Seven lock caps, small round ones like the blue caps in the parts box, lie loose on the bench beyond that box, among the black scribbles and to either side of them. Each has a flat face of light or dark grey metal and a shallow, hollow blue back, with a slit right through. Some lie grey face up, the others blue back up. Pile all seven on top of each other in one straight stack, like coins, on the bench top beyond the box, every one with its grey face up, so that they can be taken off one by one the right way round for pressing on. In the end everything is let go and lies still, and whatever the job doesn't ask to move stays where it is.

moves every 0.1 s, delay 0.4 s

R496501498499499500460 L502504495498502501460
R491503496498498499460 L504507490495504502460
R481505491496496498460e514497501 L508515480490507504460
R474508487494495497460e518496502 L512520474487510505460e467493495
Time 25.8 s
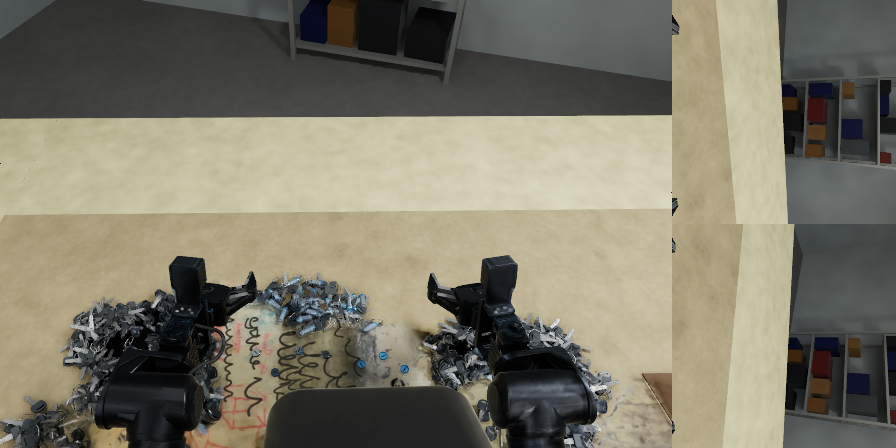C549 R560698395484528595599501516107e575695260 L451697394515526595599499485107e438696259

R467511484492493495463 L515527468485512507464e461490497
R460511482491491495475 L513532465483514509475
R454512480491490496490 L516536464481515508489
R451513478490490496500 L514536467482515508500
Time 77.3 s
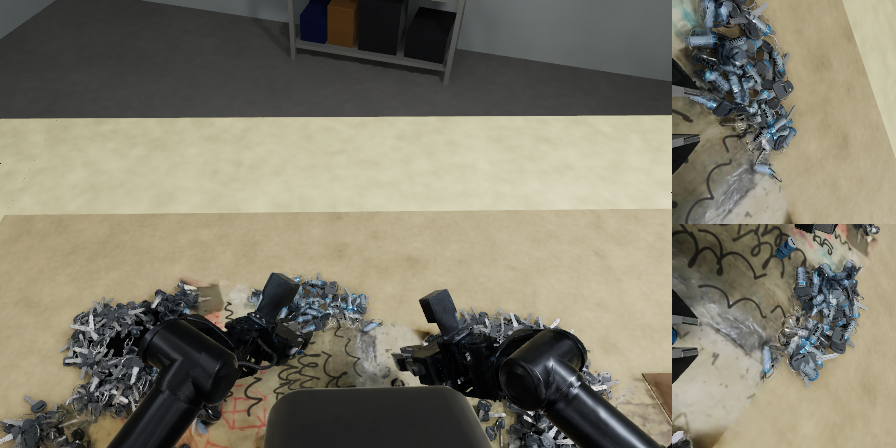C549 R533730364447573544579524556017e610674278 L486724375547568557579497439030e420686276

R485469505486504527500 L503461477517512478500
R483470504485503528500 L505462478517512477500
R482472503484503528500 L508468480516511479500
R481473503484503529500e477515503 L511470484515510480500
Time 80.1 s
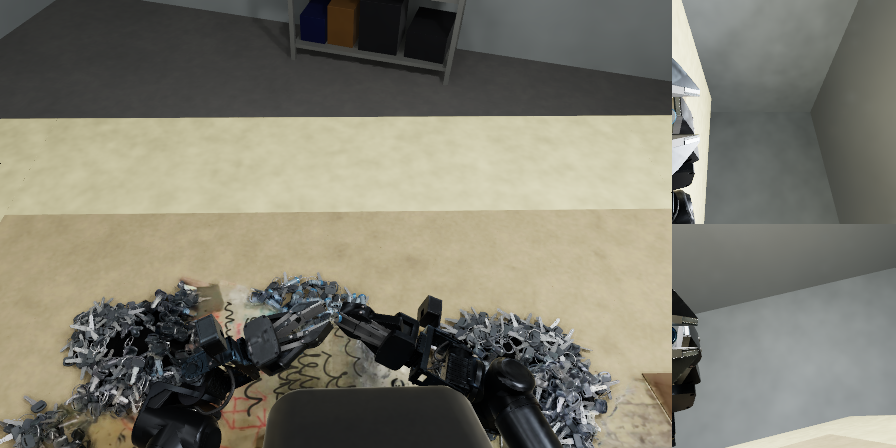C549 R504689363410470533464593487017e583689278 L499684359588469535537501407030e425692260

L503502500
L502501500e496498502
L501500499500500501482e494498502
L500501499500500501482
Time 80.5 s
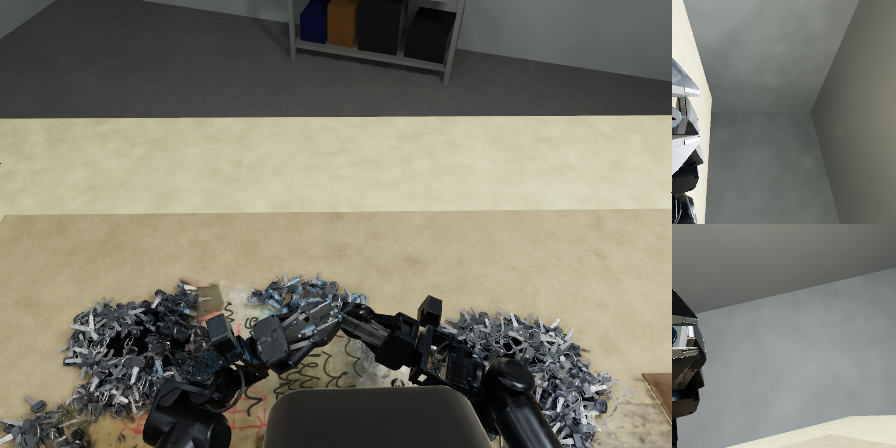C549 R504689363410470533464593487017e583689278 L502686361588469535537501407030e427693261

L500501499500500500487
L500501499500500500495
L500501499500500500495
L500501500500500500495
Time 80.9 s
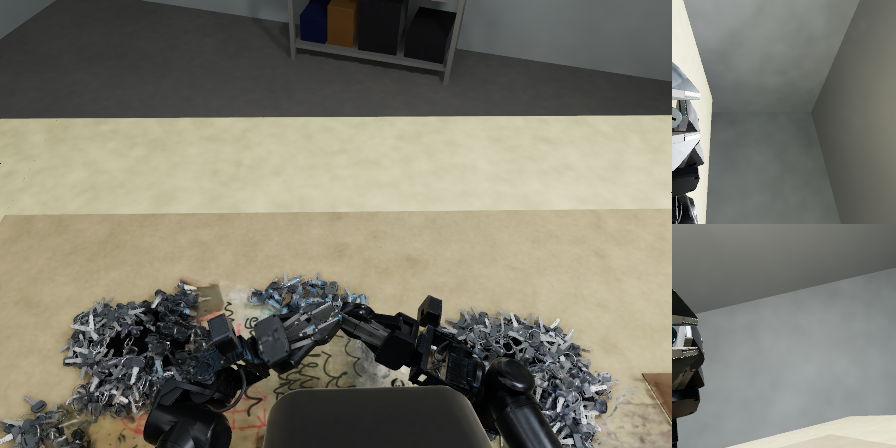C549 R504689363411470533464593487017e583689278 L502686361588470535537501407021e427693262

R500500500500499500514 L500501500500500500505
R500500500500499500513
R503501502500500500510 L499500499
R506503503 L498499499
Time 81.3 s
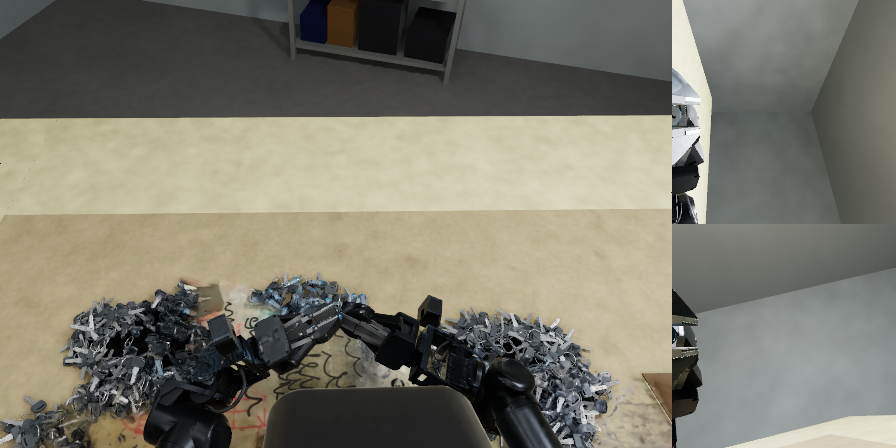C549 R504689363411470533464593487017e583689278 L502686361588469535537501407017e427693262

R509505505501500498500 L492499498498499503500
R511506506502500497500 L487500497496497505500
R512507507504500492500e516491508 L481509499493495509500
R512509507506500488500e518490507 L479518501489493513500
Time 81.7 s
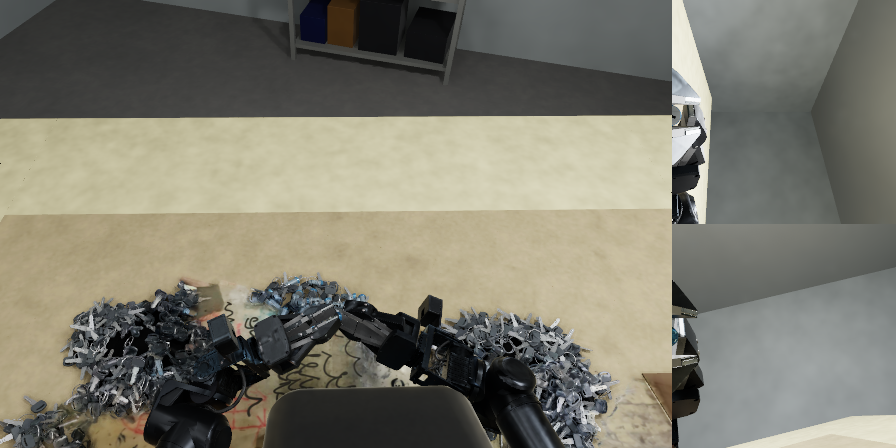C549 R505689363410470533464592487029e583688279 L502686361588469535537501407017e426692262

R513510506509499483500 L478527505486491518500
R512510506510499481500 L480532506485490520500
R511510506511499478500 L482537509483489521500
R510511506512499476500 L483540510482488523500
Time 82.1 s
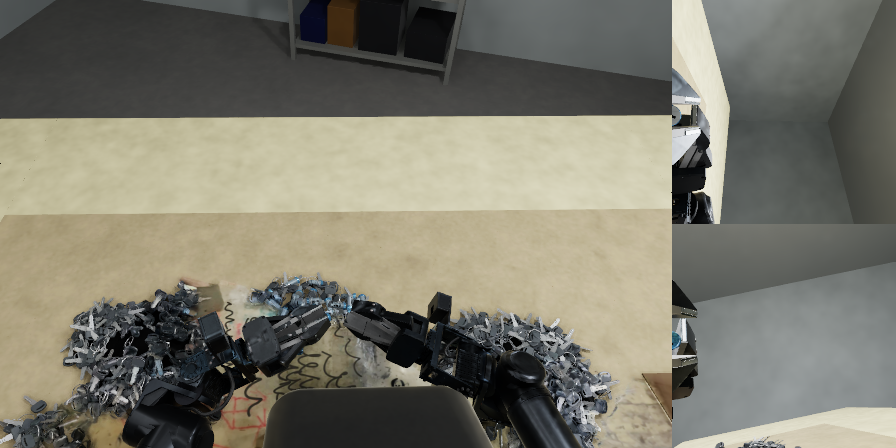C549 R509693365408476532472595490029e587686281 L497688361588481542543497410018e419690258

R509511505514499475500 L486540511482488523500
R508512504515498473500 L490539511483489523500
R506512503515498472500 L494538510483489521500
R505511504515498471500 L496535510484490520500
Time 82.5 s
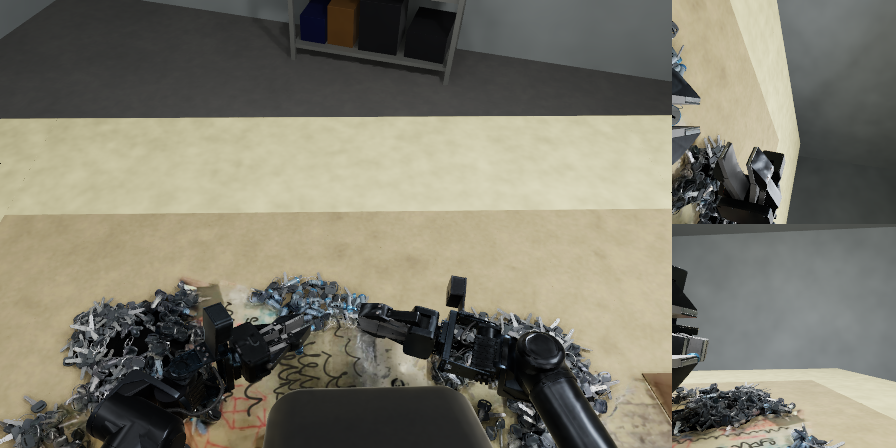C549 R513698367404500528501600503029e594682283 L488703365580518557559491420018e409685257

R503512502515498471500 L499530508486491517500
R501512502516498472500 L500526508488492515500
R499512500515497472500 L503519505492495511500
R498511499514497473500 L503512503495497507500
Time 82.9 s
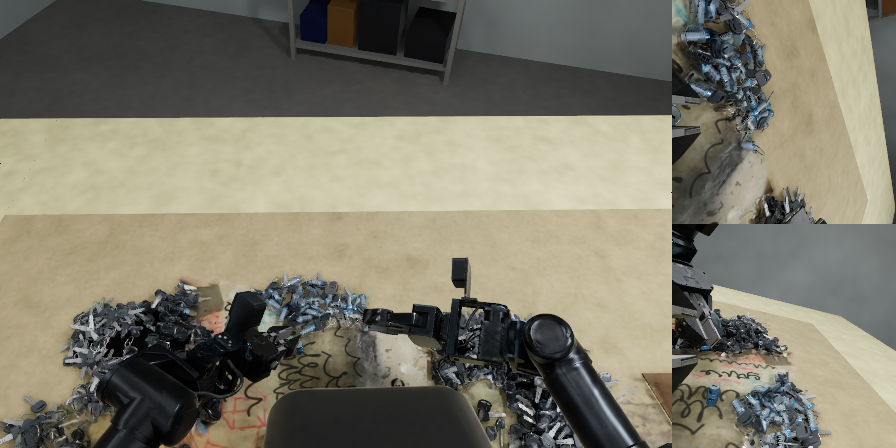C549 R517705369410533530540589523029e600679284 L482721369557557559575494434018e411684266

R497509500514497474500 L501506501497498504500
R497510499513498475500 L500502500
R494509498512498478500e488504506 L500501500
R493508498511497480500 L499501500
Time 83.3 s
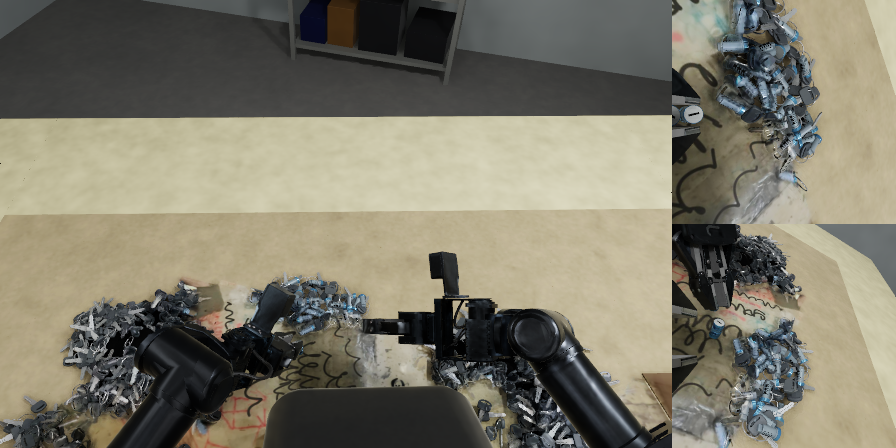C549 R519712370430560537571559539029e602677285 L482731371538575554582499443018e420686276

R493507498509498484500
R494505499508498486500
R495504498505498490500
R495501499503499494500
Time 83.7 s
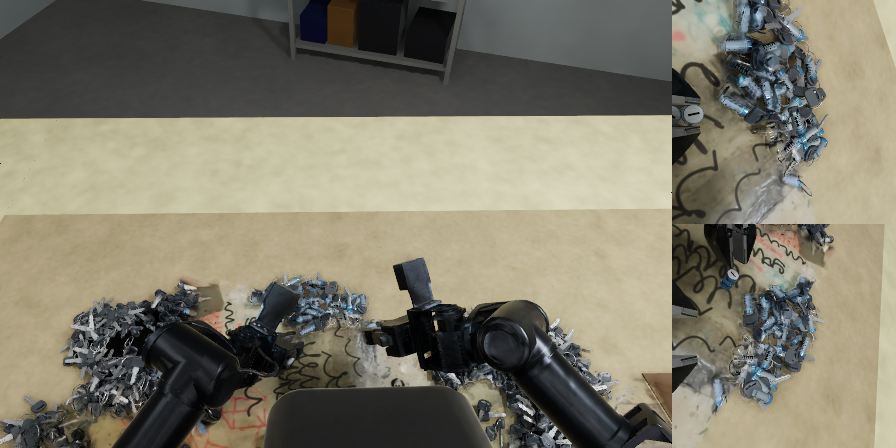C549 R519717370453574548585522548029e599677288 L482732372536577553583500444018e422687277

R497499501502500497500
R497499500
R498499501
hold
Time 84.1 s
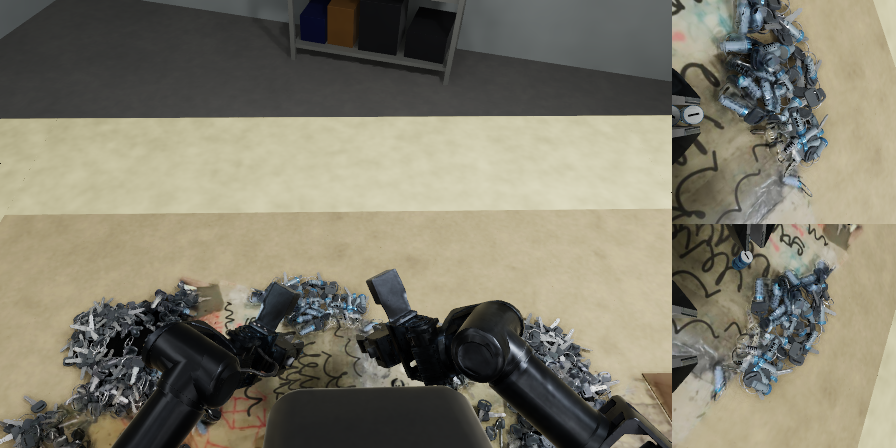C549 R518719369466577554586502551029e595678290 L482732372536577553583500444018e422687277

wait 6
L503500504
L506500509500500499500
L508500511
L507501511
L506502506
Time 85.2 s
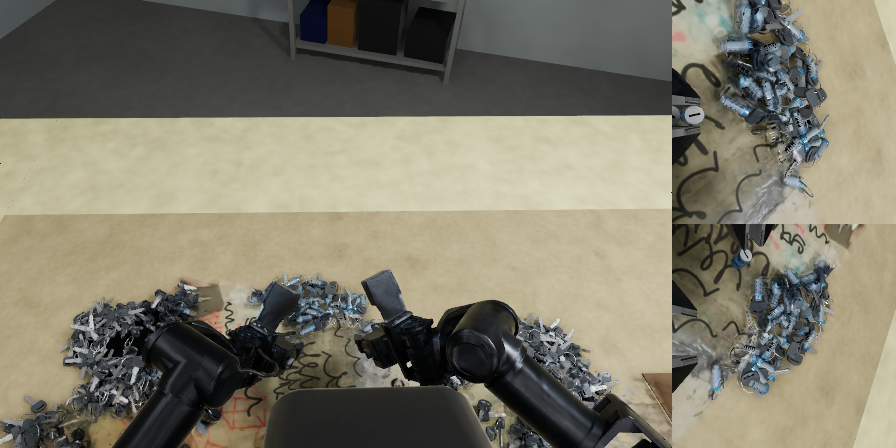C549 R518719369468577555586500551029e594678290 L482732372536577553583501444018e423686278

L503502503
L502501501
L501501500
hold
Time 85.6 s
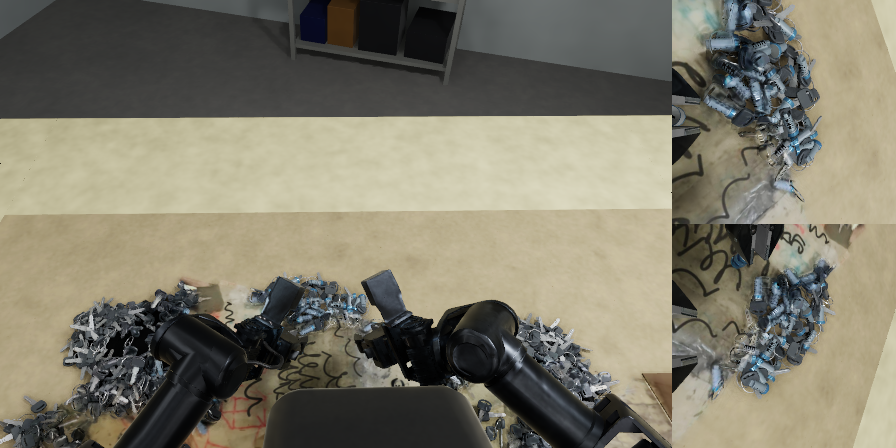C549 R518719369468577555586500551029e594678290 L484733376536577553583500444018e425686281

hold
hold
hold
hold
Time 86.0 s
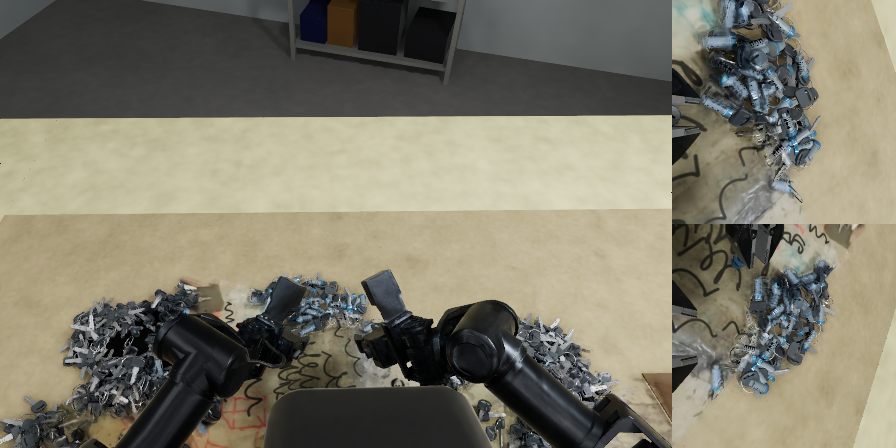C549 R518719369468577555586500551029e594678290 L485733376536577553583500444018e425686281

hold
L500500500500500500514
L500500500500500500514
L500496500500500500510
L500492500
L498484501
L497478501
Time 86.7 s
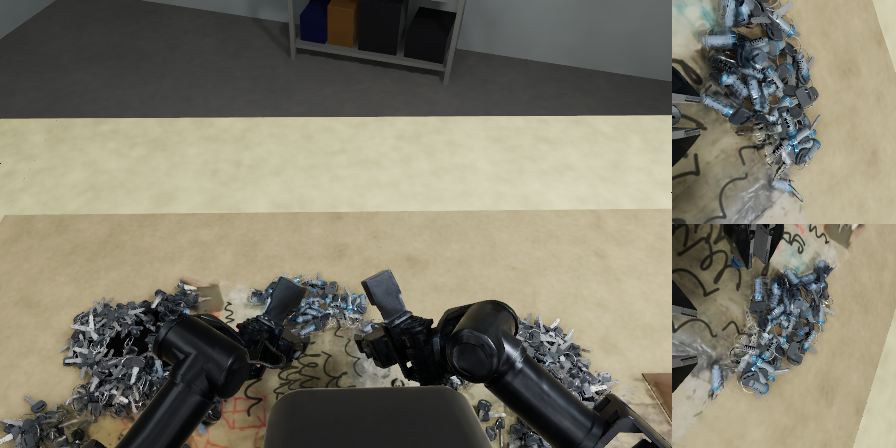C549 R518719369468577555586500551029e594678290 L485734376536577553583500444024e425686281

L488474498501498499500
L480473495
L470478491500497500500
L465481489500496501500
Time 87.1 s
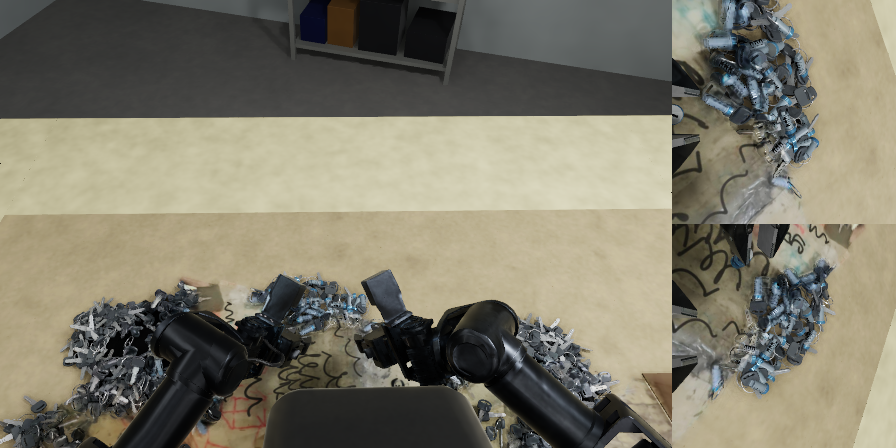C549 R518719369468577555586500551029e594678290 L485730375536577552583500444030e425686281

L462488487501496501500e471492484
L462492487501497500500e466490481
L462499488500497501500
L470501489500497500500
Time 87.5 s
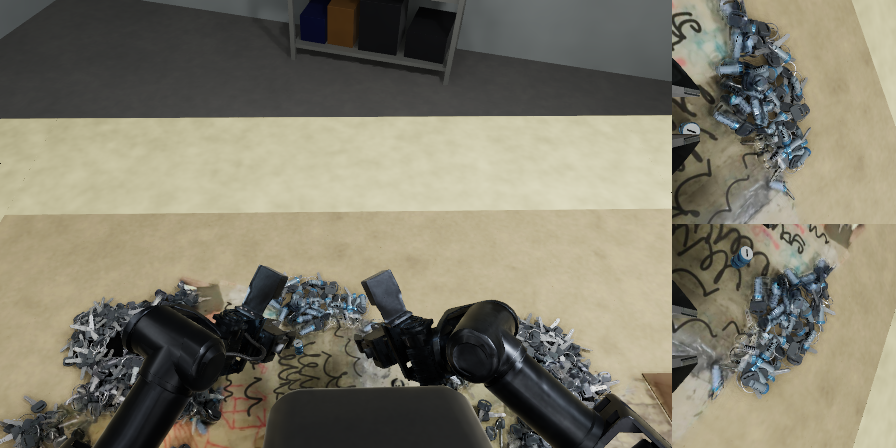C549 R518719369468577555586500551029e594678290 L476721372535577554584499446030e420685279

L480504491
L487505495e485493491
L494503497e490494497
L496502499
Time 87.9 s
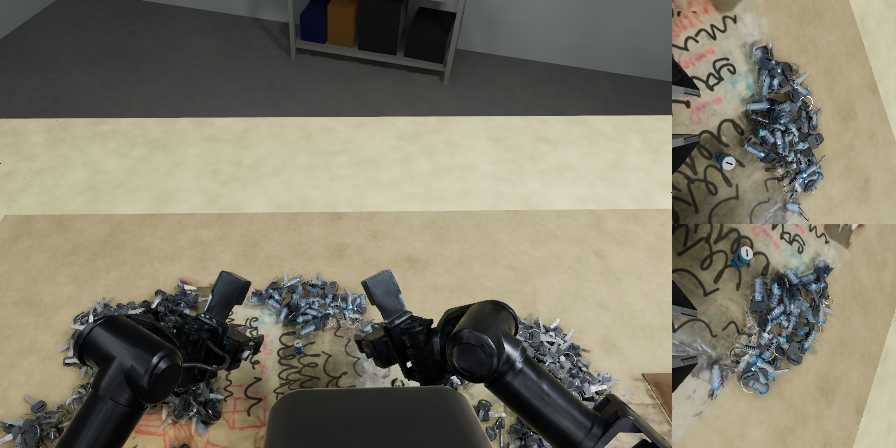C549 R518719369468577555586500551029e594678290 L462719368532577556586500450030e410682272

hold
hold
hold
hold
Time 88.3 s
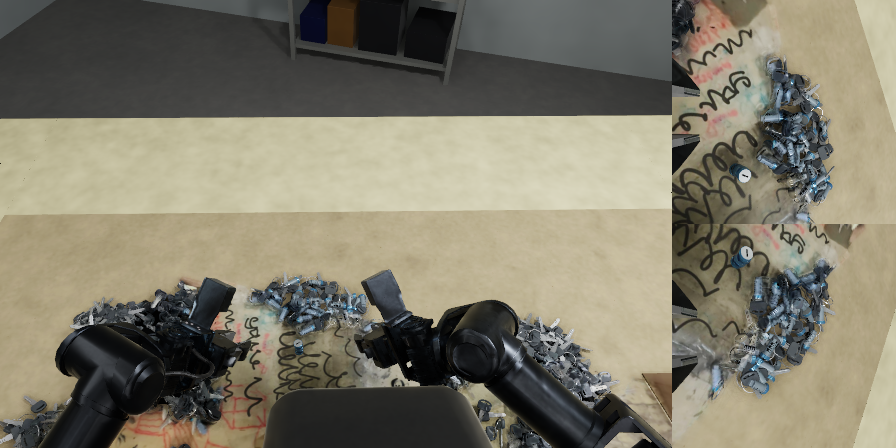C549 R518719369468577555586500551029e594678290 L457720366532577556587500451030e405680269

hold
hold
hold
hold
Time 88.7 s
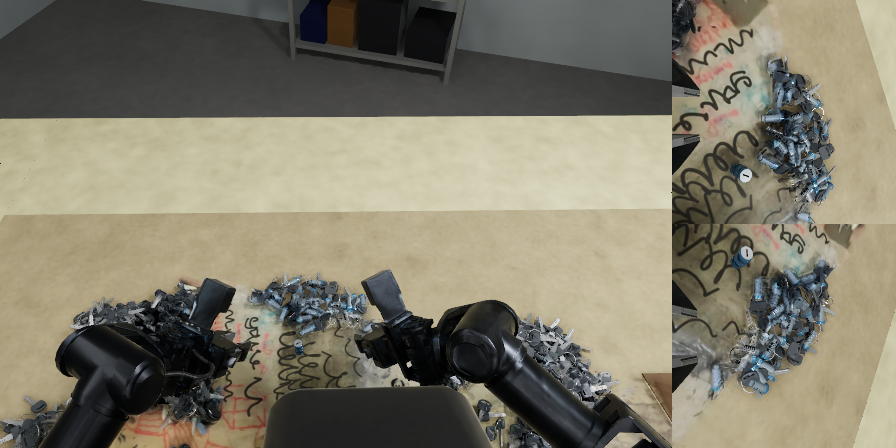C549 R518719369468577555586500551029e594678290 L457720366532577556587500451030e405680269

hold
hold
hold
hold
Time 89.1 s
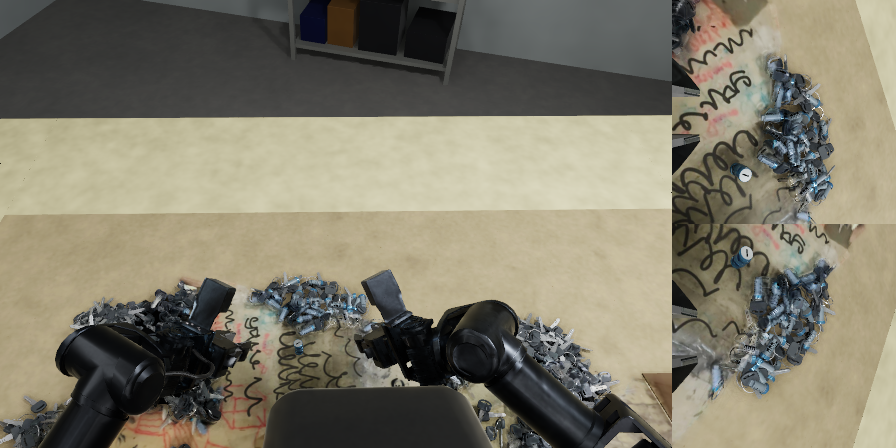C549 R518719369468577555586500551029e594678290 L457720366532577556587500451030e405680269

hold
hold
hold
hold
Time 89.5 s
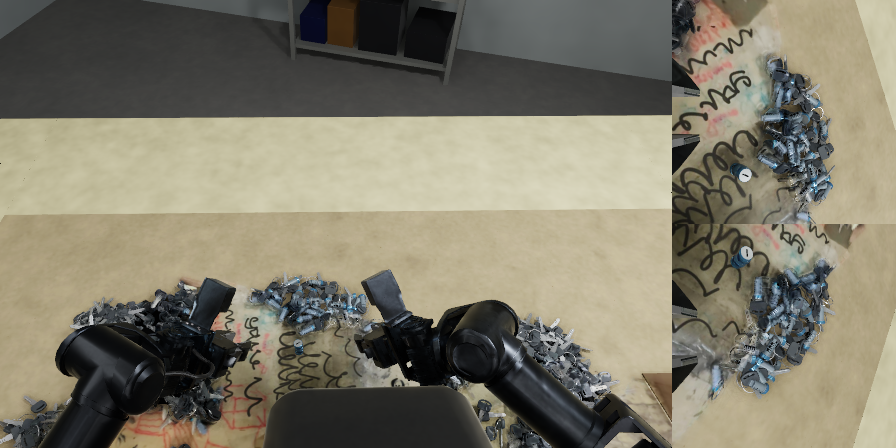C549 R518719369468577555586500551029e594678290 L457720366532577556587500451030e405680269

done
